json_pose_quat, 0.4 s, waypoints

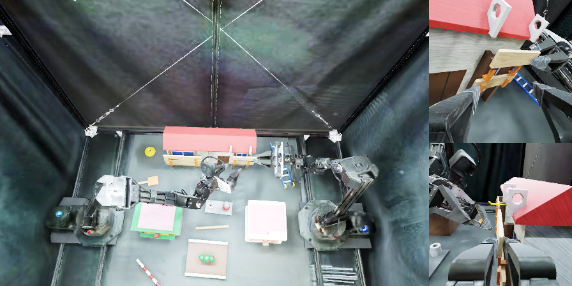R 236 -178 159, 6 100 1, 100 -6 5, 4. L 200 -85 144, 73 -66 -18, -52 -70 49, 64. Camera -216 4 1238, 43 -1 -90, 2 -100 2
{"right": {"position": [0.236, -0.178, 0.159], "rotation": [0.473, -0.499, -0.497, -0.529], "gripper": 0.004}, "left": {"position": [0.200, -0.085, 0.144], "rotation": [0.376, 0.765, -0.083, 0.516], "gripper": 0.064}}

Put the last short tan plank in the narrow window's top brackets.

{"right": {"position": [0.244, -0.180, 0.156], "rotation": [0.473, -0.499, -0.496, -0.530], "gripper": 0.001}, "left": {"position": [0.200, -0.084, 0.145], "rotation": [0.381, 0.762, -0.083, 0.516]}}
